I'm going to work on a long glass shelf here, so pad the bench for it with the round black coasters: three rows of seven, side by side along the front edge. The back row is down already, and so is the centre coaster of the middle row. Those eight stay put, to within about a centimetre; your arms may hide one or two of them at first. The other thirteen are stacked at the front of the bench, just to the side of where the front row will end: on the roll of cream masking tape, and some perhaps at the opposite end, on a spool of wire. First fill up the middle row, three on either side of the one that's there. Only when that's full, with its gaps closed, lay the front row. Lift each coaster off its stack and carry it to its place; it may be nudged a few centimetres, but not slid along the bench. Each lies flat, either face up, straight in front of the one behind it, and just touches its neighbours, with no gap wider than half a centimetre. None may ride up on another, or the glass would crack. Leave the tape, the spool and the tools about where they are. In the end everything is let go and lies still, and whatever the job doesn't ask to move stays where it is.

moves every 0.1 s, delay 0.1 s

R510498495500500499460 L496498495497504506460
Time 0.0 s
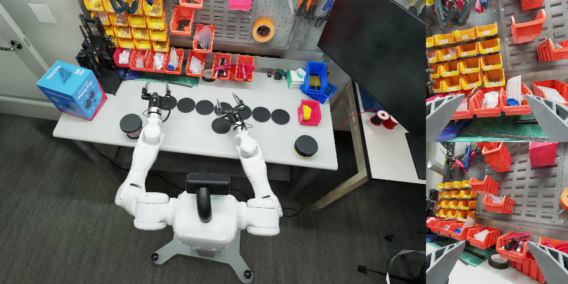C561 R522755462461476589592488537082e575788321 L434750480502483599599515501081e412776330

R520496490500500498460 L493497489494507512460
R530495486499499496463 L487494486494506514463
R533495484498499494482 L490495487495506512483
R534494484498499493493 L490496488495506510493
R532494483498498492500 L489497487495505510500
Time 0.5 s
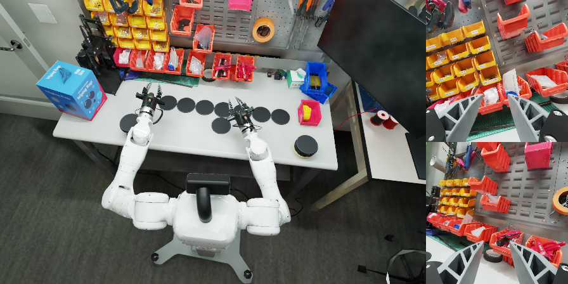C561 R535753455458481589590483539033e584785315 L430749474516494598593534486032e401768325

R534495483497498489500 L489497487495505511500
R534495484497498489500 L491497487495506511500
R533494484497498488500 L488496485494507513500
R532496484496498486500 L486496482493508515500
R533495484496497485500 L484496481492508517500
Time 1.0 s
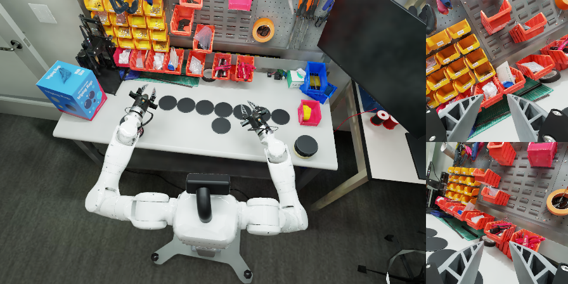C561 R551751445451499587582467546033e601774307 L424747466530511595579553469032e390753319

R533495484496497484500 L484496481492508517500
R535496485496497483500 L484496482492508516500
R534496484495496483500 L483497482492509516500
R535497485495497482500 L483497482493509517500
R535497485495497481500 L481496482493508517500
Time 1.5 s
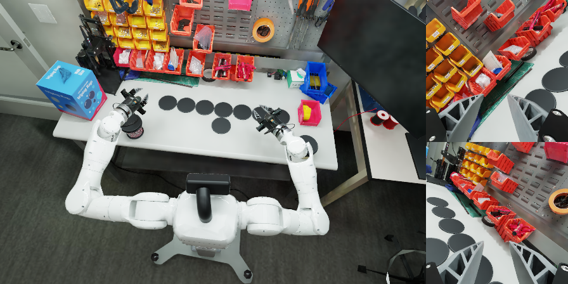C561 R565749437447519583568451555033e613760302 L418746457538531587556567452032e383738315

R535497485494497481500 L483497481492508516500
R536497486494497481500 L483497482493508516500
R536497486495497481500 L483496482493509516500
R535497485495496481500 L484497482493509516500
R534497485495496482500 L485494484494508515500
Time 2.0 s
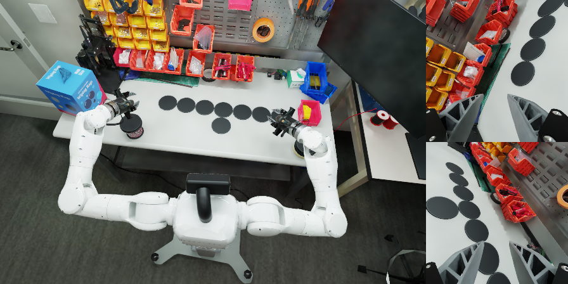C561 R581749428452545575545439565033e620744300 L410747447538554575525572435032e382731316

R535496485495497482500 L486496483493508515500
R535497485495497482500 L487496483493509514500
R534496485495496482500 L487495484494509514500
R534497485495496483500 L486497484494509514500
R534497485495497484500 L487498483493509515500
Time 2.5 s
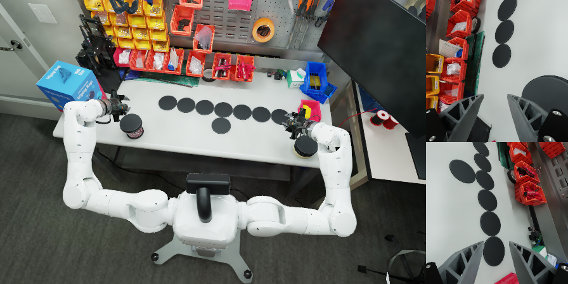C561 R598748419465566566520436575033e623734300 L402747438531573561494566425032e384731322

R533498485495497485500 L488499485493508515500e502491511
R533497485496497485500 L491498487494509514500e499480503
R534496485497497486500 L492500491495506511500
R534496485497497488500 L493499495497503507500
R532497486497498489500 L496500497498503505500
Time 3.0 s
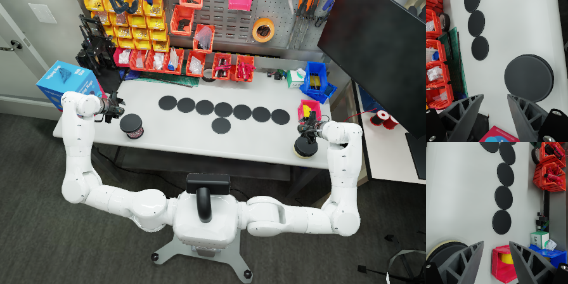C561 R614748410480579557499441581033e623729299 L397747432521584551471555421032e384726326

R532497485497499490500 L497500497499501503500
R530497485498498492500 L498500499
R528499487498499494500
R522503489498499495500
R519504490498499496500 Le499493498
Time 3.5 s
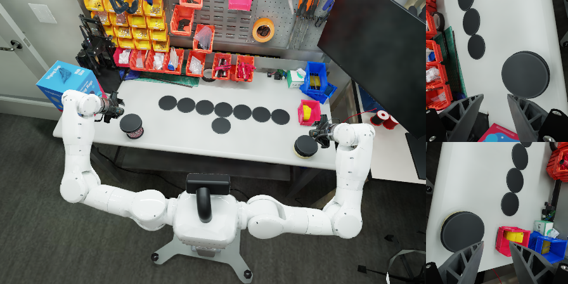C561 R628746403489583554489445582033e623727297 L397747432519585550469553421032e384724325

R516503491498500498500 Le499493497
R513503493 L498500499
R511503494498500499500
R509502495
R508500495
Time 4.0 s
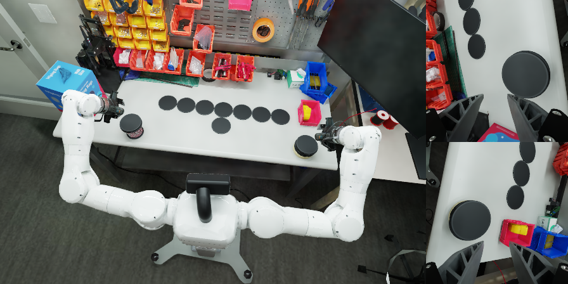C561 R633747401491584554487445583033e623726295 L396747432519585550469553421032e384723325

R506499496
R506500497501501499500
R504499498
R502499499
hold
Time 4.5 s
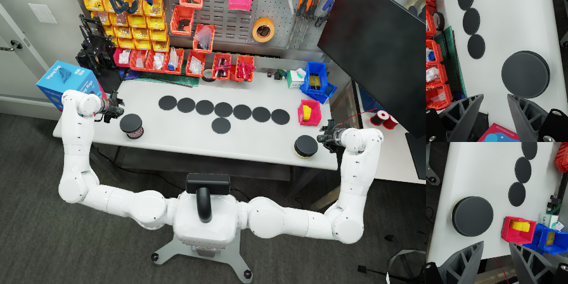C561 R635748399492584554488445583033e623727294 L396747432519585550469553421032e384722325

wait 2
L503505503499501501500
L507511505498501503500
L511517508495503507500
L512520509492504511500
L514520510491506514500
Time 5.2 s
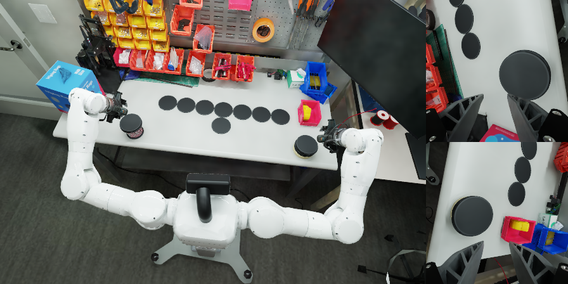C561 R635748399492583555488445583033e623727294 L400753434512589544462545419032e386721330

L512519509490506515500
L510519508490506516500
L508519508490505517500
L508520508490505517500
L508520507490505517500
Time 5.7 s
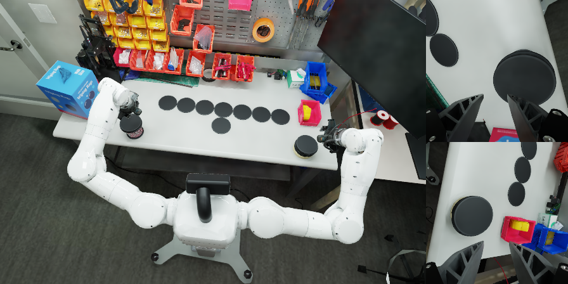C561 R635748399492583555488445582033e623727294 L405763438490595529444519419032e392713341

L504512504493503511500
L503511503494503509500
L502512503494503509500
L505513503494503509500e516486515
L501506502497501505500e511486507
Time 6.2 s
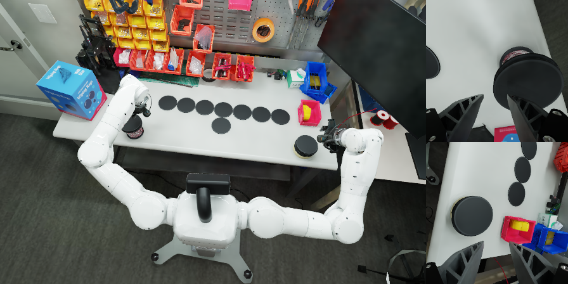C561 R635748399492583555488445582033e623727294 L408770440475595520437499422032e400707350

L498504501498501505500
L498505501498501505500
L501508501498501504500
L500507501498501503500e510488505
L500507500e509485503
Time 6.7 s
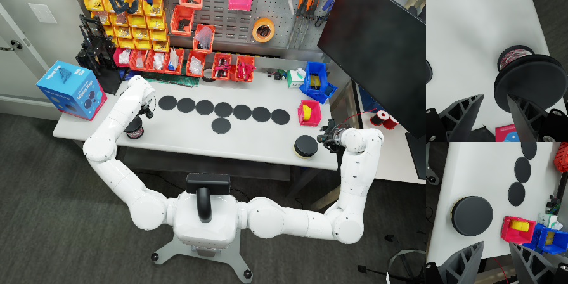C561 R635748399492583555488445582033e623727294 L409774440470594517436494423032e404703352

L496504500
L497505500
L500503500
Le504494501
Le504494501
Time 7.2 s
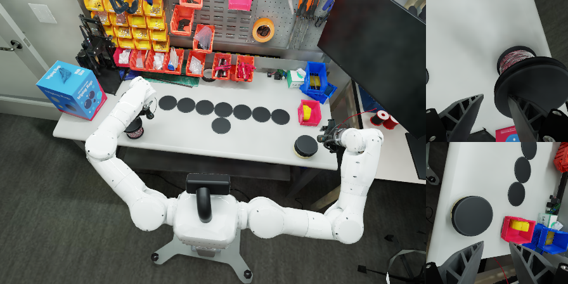C561 R635748399492583555488445582033e623727294 L408775441468593517436493424032e405700352

hold
hold
hold
L501497501500500501482
L501492501500500501482
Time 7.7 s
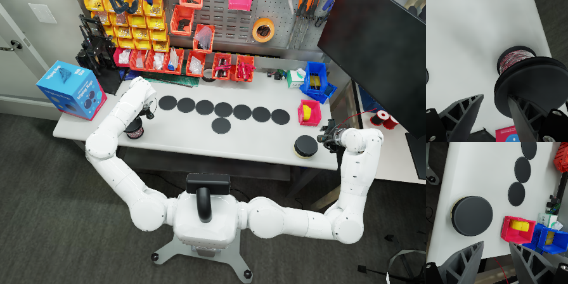C561 R635748399492583555488445582033e623727294 L408775440468593517436492423025e407698353

L504493504500500500489
L504495507e512487505
L505498507e514486506
L499496505
L500499504
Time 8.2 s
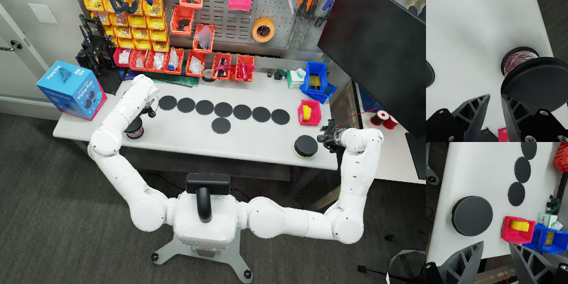C561 R635748399492583555488445582033e623727294 L410774442468593517436492423014e410695354

L503502505
L503502503e508494503
Le506493501
L497497501
L499498501
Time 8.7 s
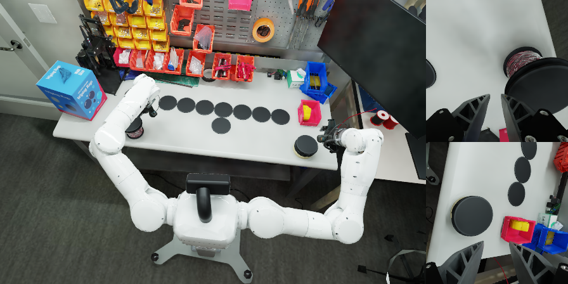C561 R635748399492583555488445582033e623727294 L411774443468593517436492423014e412694355

L500498501
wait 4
L499502501
L498505502
L498505502
L499503501
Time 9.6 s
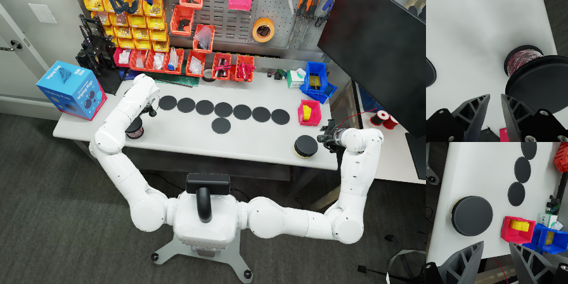C561 R635748399492583555488445582033e623727294 L410775444468593517436492423014e413694355

Le504495501
Le504495500
L498499499
hold
hold
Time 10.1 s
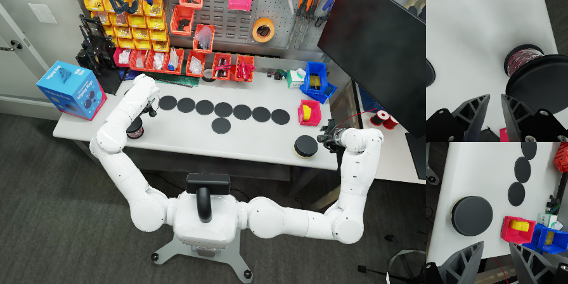C561 R635748399492583555488445582033e623727294 L410775444468593517436492424014e413693356

hold
L501501500
hold
hold
hold
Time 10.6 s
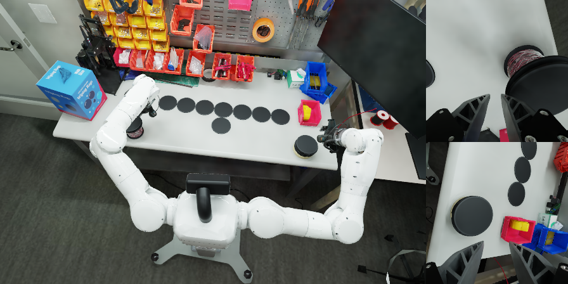C561 R635748399492583555488445582033e623727294 L410775444468593517436492423014e413693356

L500501500500500500540
L500501500500500500540
L500500500500500500540
L499500500500500500533
L499500500500500500520
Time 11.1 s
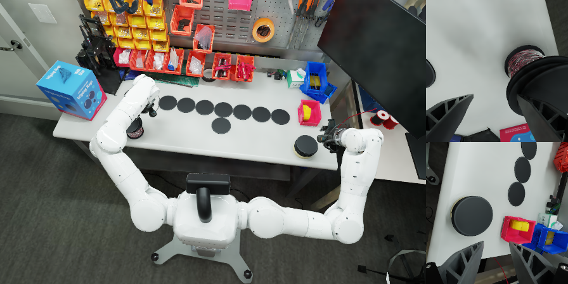C561 R635748399492583555488445582033e623727294 L410775444468593517436492424070e413693356

L499500500500500500508
L499501499
L499501499
L499500500
L500494500500499500491e505494500
L500487500500499500491
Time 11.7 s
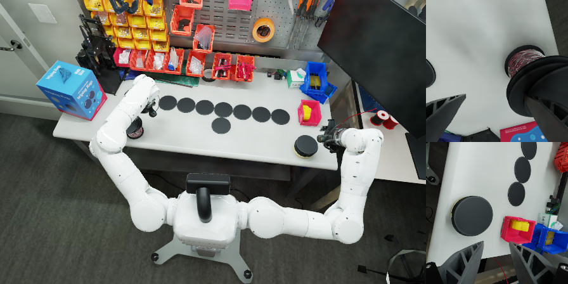C561 R635748399492583555488445582033e623727294 L410775444468593516437492423075e412692354

L497478498503502498460
L494475494506503495462
L491483488510501491475
L491492483513499488493e460501452
L489497477513498486500e456512445
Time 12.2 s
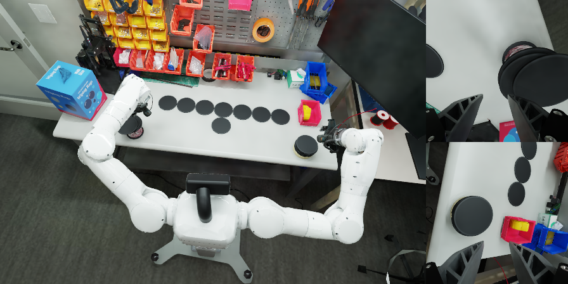C561 R635748399492583555488445582033e623727294 L407768440479594528436509424032e402693341

L488496476513498485500
L488495476514498484500
L489495477515498484500
L491495477515498484500
L491494477515498484500
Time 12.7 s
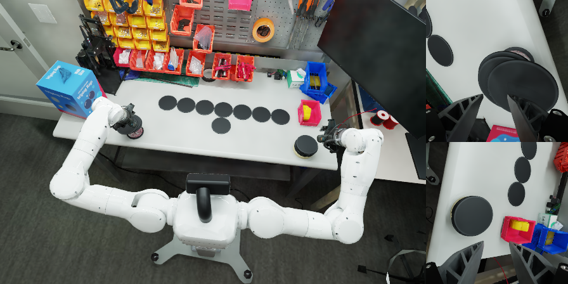C561 R635748399492583555488445582033e623727294 L397767426503587550447544427032e385719314

L491493479515498484500
L491490480516498483500
L488490479516498484500
L485492478515497485500e520544465
L486502480514496485500e520530461
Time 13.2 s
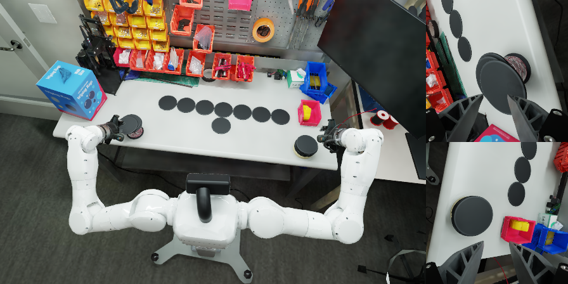C561 R635748399492583555488445582033e623727294 L392765416524568570466573441032e389755298

L485512480513496486500
L491520488510497488500
L496520498509498490500
L502516508505499495500e507507493
L504513513e499498499
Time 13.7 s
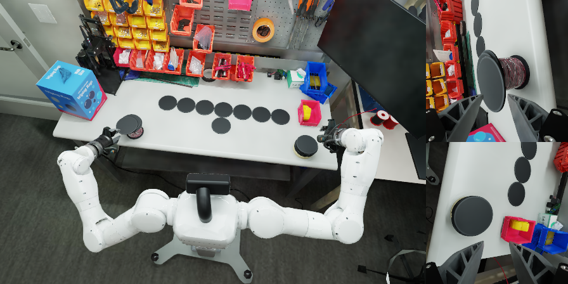C561 R635748399492583555488445582033e623727294 L389773413531553579481585451032e396765289

L505509514
L505508513
L503502508
L501499503
L499488501500500500493
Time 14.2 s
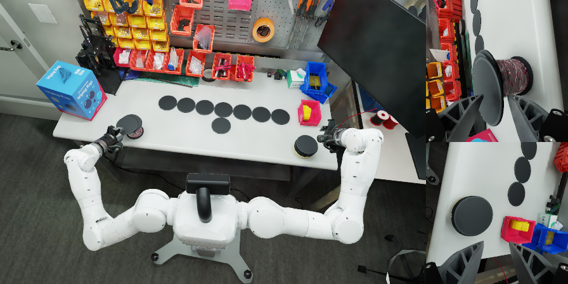C561 R635748399492583555488445582033e623727294 L391776417531553579481585450032e395764290

L499479501500500500493
L499473503501500501489
L500473505501500501492
L501476507501500500487e489484503
L501479508501500500491e490484503
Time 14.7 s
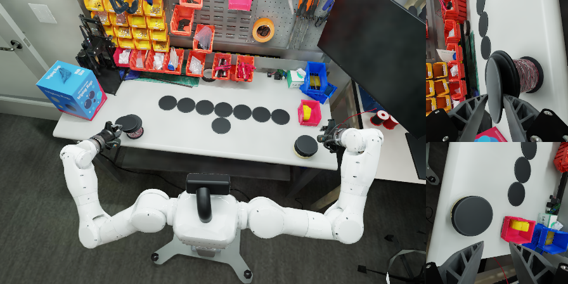C561 R635748399492583555488445582033e623727294 L392765419532553579481585451016e392760292

L500488504500500501484
L500492502500500501488
L499483501
L499472501
L498477502
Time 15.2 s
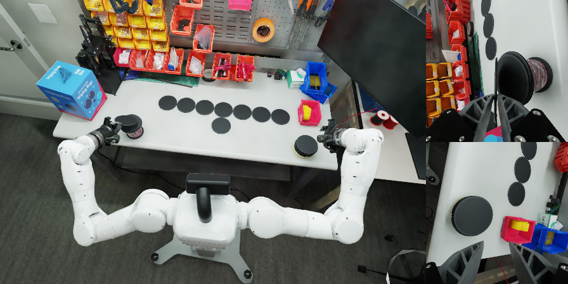C561 R635748399492583555488445582033e623727294 L392758420532554578481584450004e389756293

L499490501
L499498500
L499498500
L500498500
L500498500
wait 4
L514499504
L529500508500501500496
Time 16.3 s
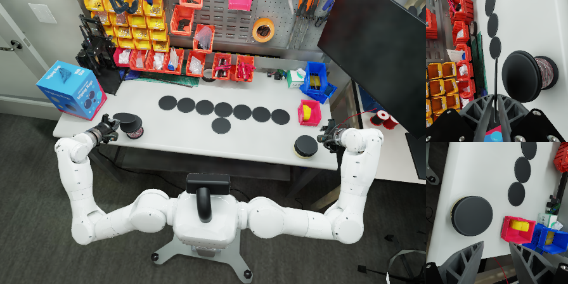C561 R635748399492583555488445582033e623727294 L393756421531553579481585450004e388754294

L534501509500503501496
L534501508499505501496
L535500509498505501496e491481504
L535501509498505502496e490478505
L536506508497507503496
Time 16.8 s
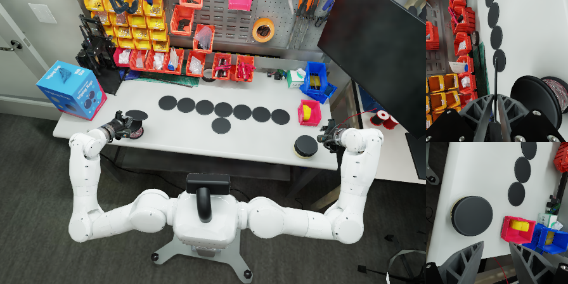C561 R635748399492583555488445582033e623727294 L410755425535555576477584451004e386749296

L537507508497508502496
L535506508497508502496
L534506508497508502496
L535507509497509503496
L533508509496509503496e493464517
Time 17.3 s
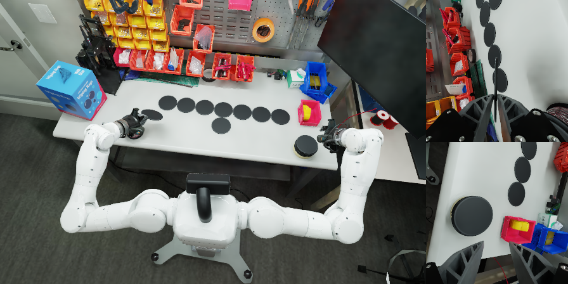C561 R635748399492583555488445582033e623727294 L430758429544559567466580451004e382735304

L533510508496509503496e495461519
L533513508496509503496
L532515507496509503496
L531515507496508503496
L532515507496508503496
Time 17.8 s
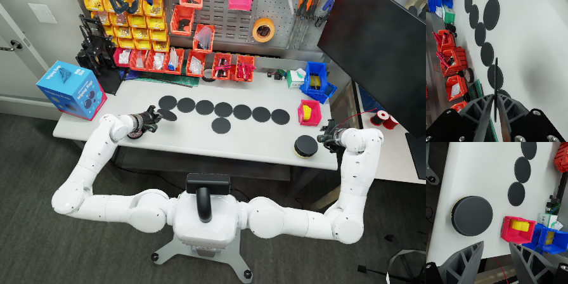C561 R635748399492583555488445582033e623727294 L445762432551564558457577453004e382719314

L531515507496508503496
L530515507497508503496
L531515508497507502496
L531515507497507502496
L531515508497506502496e513490530
